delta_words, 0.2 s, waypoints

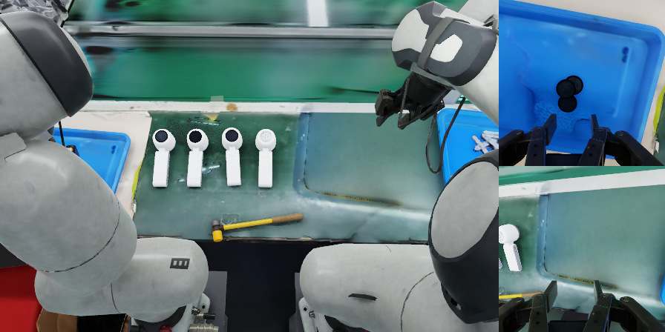R 319 676 470, -17 98 1, 98 17 -2, 53. L -510 826 434, 3 100 1, 100 -3 6, 50. Camera 907, -1 88 47, 100 2 0

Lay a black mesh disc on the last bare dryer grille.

R right 0 tipaway 0 open 1 L left 16 down 6 away 4 tipleft 2 close 1
